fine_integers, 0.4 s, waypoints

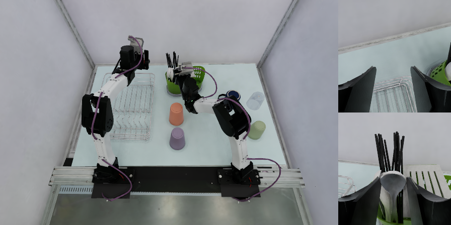R 522 -15 204, 96 23 14, 24 -97 -6, 39. L 578 175 225, 92 -25 -31, -26 -96 2, 56. Camera -188 7 960, 50 3 -86, 1 -100 -2
52172,-1526,20416,-19240,-1755,-21903,3874,57815,17541,22527,23983,-3063,17310,5567

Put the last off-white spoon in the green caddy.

52172,-1528,20316,-19290,-1776,-21877,5716,57819,17540,22543,23980,-3063,17314,5696
